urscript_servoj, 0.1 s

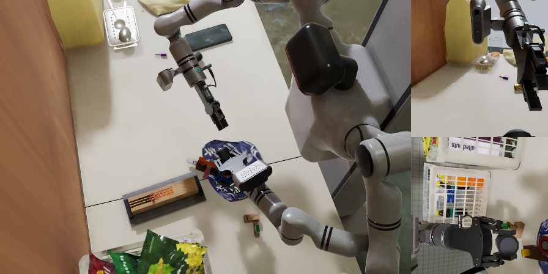R joints -138 -85 49 -42 -40 -92 -210, 256 -85 188, -31 87 -38, 13 -36 -92, 45. L joints 2 -97 122 102 82 38 -103, 270 1 160, 32 -87 -38, -94 -34 -1, 32. Camera 436 542 1385, -9 -44 -89, -98 21 0
servoj([-2.4107, -1.4809, 0.8526, -0.7379, -0.6942, -1.6102, -3.6630]) # right
rq_move(76) # right
servoj([0.0334, -1.6855, 2.1336, 1.7855, 1.4314, 0.6616, -1.7968]) # left
rq_move(130) # left

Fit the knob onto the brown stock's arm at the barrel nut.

servoj([-2.3515, -1.5466, 0.8500, -0.6579, -0.7000, -1.5991, -3.6672]) # right
rq_move(79) # right
rq_move(255) # left
